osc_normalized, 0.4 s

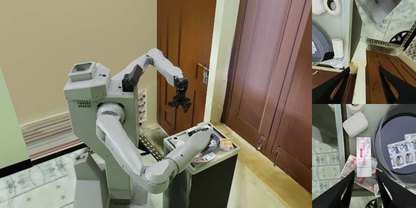R 493 -129 40, -19 34 -92, 86 51 1, 54. L 417 194 127, 5 4 -100, -69 72 -1, 73. Base. Head -6 47. Camera 306 -1476 1309, -3 82 -56, 100 4 0

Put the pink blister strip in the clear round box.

[-0.015, -0.004, -0.094, 0.000, 0.011, 0.003, -0.19, 0.000, 0.000, 0.000, 0.000, 0.000, 0.000, -0.60, 0.000, 0.000, 0.000, 0.000, 0.000]
